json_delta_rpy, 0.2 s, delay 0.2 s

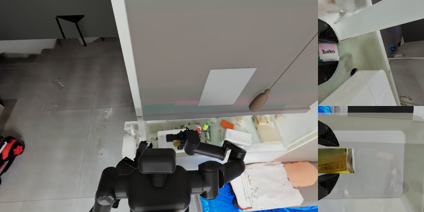R 345 -166 26, 11 13 -99, 99 5 12, 51. L 357 67 23, 75 -29 -59, -40 -92 -6, 33. Camera -130 4 1331, 53 -3 -85, -5 -100 0

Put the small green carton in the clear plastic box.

{"right": {"position": {"x": 0.8, "y": 1.0, "z": 18.8}, "grip": 0.47}, "left": {"grip": 0.18}}
